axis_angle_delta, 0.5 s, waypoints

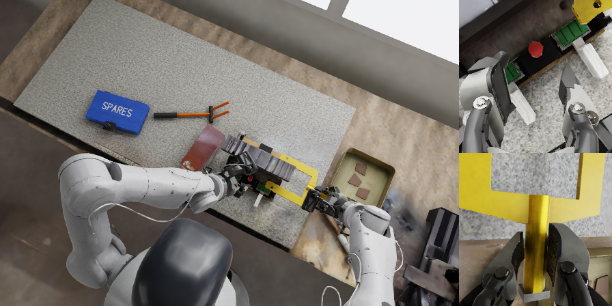R 491 -244 73, 28 59 -76, 93 4 37, 21. L 410 2 102, 54 -34 -77, -53 -85 0, 43. Camera 156 -79 1262, 26 14 -96, 46 -89 0

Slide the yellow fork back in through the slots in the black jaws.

right position: 0.2 0.5 0.0; rotation: 0.16 0.24 0.96 0.3; gripper: 0.0
left position: 0.1 -0.1 0.0; rotation: 0.28 -0.96 0.04 0.2; gripper: 4.2
